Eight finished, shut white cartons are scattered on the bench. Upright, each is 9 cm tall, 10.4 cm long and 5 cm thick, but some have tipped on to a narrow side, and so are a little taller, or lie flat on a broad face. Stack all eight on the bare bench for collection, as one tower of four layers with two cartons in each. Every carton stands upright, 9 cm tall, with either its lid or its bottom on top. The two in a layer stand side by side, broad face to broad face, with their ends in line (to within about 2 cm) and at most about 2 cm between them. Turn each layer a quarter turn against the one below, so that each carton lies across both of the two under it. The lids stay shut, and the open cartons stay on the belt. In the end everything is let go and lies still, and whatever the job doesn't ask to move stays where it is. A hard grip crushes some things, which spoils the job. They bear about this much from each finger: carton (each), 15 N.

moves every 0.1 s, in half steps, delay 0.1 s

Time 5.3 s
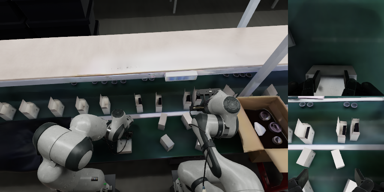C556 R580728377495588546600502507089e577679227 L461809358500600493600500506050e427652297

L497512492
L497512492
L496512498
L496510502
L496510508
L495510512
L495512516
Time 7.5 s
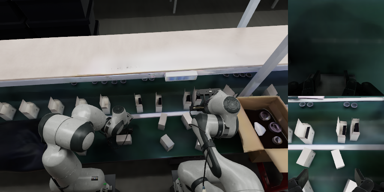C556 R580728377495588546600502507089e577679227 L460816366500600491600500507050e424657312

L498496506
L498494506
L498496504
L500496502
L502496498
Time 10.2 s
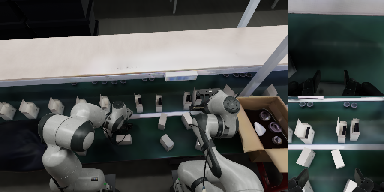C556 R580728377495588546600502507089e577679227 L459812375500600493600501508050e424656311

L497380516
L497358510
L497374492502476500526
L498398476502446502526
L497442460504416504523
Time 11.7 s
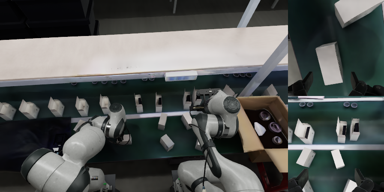C556 R580728377495588546600502507089e577679227 L460789359500600496511504599076e429651272

L494522500506468500500
L496518506504482498500
L499512510504490498500
L501508510502496498500
L503508510
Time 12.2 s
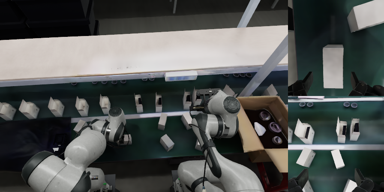C556 R580728377495588546600502507089e577679227 L459791357499600498494502600076e430651269

L503506510
L503506510
L503506508
L504506506
L504506504
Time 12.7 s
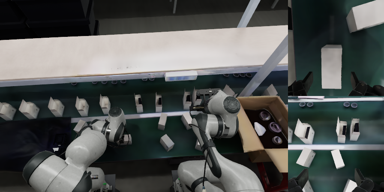C556 R580728377495588546600502507089e577679227 L459792358499600500493500600076e431651270

L504504502
L504502502
hold
L504498502
L502498502
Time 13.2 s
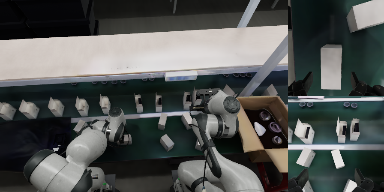C556 R580728377495588546600502507089e577679227 L459793358499600499493501600076e431651271

hold
hold
hold
hold
R490512503498502500487 L500510498
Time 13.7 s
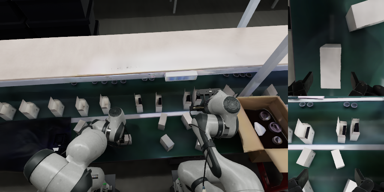C556 R580728377495588546600502507089e577678227 L460792358500600499494501600076e431651271

R480524507494504502487 L500520498
R459548513488508503490 L500536496
R440566522484512505500 L498548494
R420588531480514505500 L497554492
R407602538476518504500 L495554490
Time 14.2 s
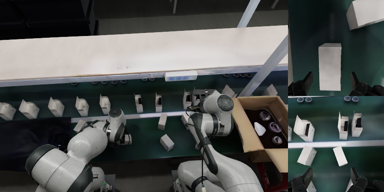C556 R575734378496591541600503503076e577674231 L460796358501600499494501600076e431651276

R401612542472520506500 L493544492
R401616544470520506500 L494536494
R401618546470522504500 L494526496
R399614550470522504500 L494520496
R397610552470522504500 L494514496
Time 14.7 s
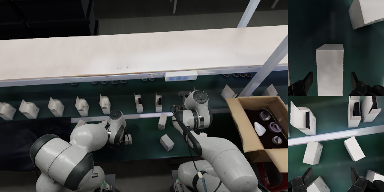C556 R559755383499596526600504491076e575659251 L460803357502600498494502600076e430651284

R394612554470522504500 L492510496
R397612552470522504500 L492506496
R399612552472522502500 L492504496504498504500
R409608546476520502500 L492504496504498504472
R421602543478518503500 L492504496504498504472
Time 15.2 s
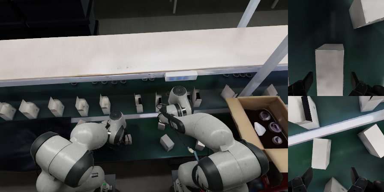C556 R542775388501600509598501478076e569650282 L460804357502600498494502600074e430651286

R442588534484514501500 L492504494504500504476
R460574530490510501500 L494504496502500504485
R475552522494506500500 L496502498502500502495
R487534517
R491516513
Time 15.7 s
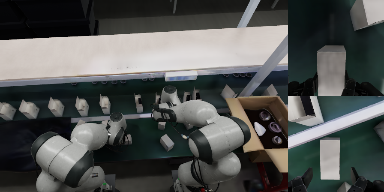C556 R534790392500600499596500472076e565651304 L460805357500600499494501600048e430651286

R493504512
R495496510 L498494500
R498494508 L498488500
R498494508 L498472500
R498496506 L498456500
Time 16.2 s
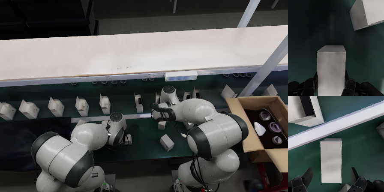C556 R533792393500600499596500471076e565652307 L460805357500600500494500600049e430651285

L498438498
L502422496
L506426494
L510432495
L512452493
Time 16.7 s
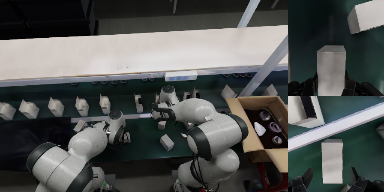C556 R533792394500600500596500471076e565652307 L458797358498600501492499600049e431651276

L515468491496504496500
L515480491494504494500
L517486489494504494500
L517488489494504494500
L517488489494504494500
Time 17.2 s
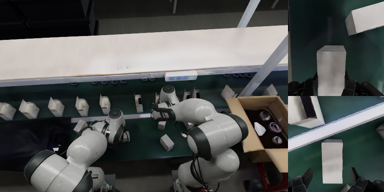C556 R533792394500600500596500471076e565652307 L457794358498600502492498600049e431651270

L514488493496502496500
L510488497
L506492500
L502496500
hold
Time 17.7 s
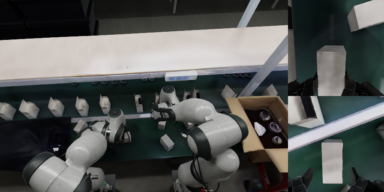C556 R533792394500600500596500471076e565652307 L460792357500600500494500600049e431651269

hold
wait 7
R500512500 L504502504500512500500
R500522500 L509502509500524500500
R500538500 L523500521498550500500
R502550498 L536500532498572500500
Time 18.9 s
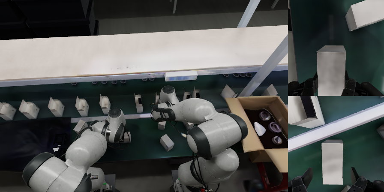C556 R532793394500600500596500471076e564652308 L460791357500600500500500600049e431651269

R502554498 L545500543498588500500
R504552498 L553502547498596498500
R504542498 L555506548496600498500
R506534498 L555508550498602498500
R506522498 L555510550498602500500
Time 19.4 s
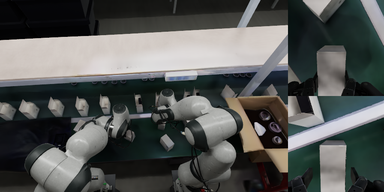C556 R532801394500600499596500472076e564654315 L467790363500600500552500585049e430650277

R508516500 L555512550498602500500
R508508500 L555518550498600498500
R506504500 L555524550498598498500
R506502500 L547536545498586498500
R506500500 L544546541498574498500
